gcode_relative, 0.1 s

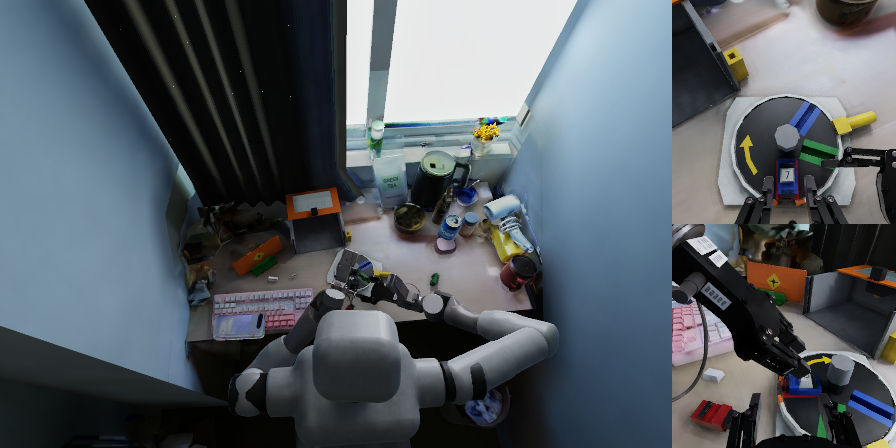R 367 -63 56, 42 86 -28, 90 -44 0, 57. L 395 -21 79, 60 -30 -74, -43 -90 1, 31. Camera -105 27 1335, 50 -1 -87, -5 -100 -2

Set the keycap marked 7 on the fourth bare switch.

T1 G91 G1 X0.0 Y0.0 Z0.0 A0.0 B0.0 C0.0 S57.5
T2 G91 G1 X-0.5 Y-0.2 Z0.1 A0.0 B0.0 C0.0 S30.4
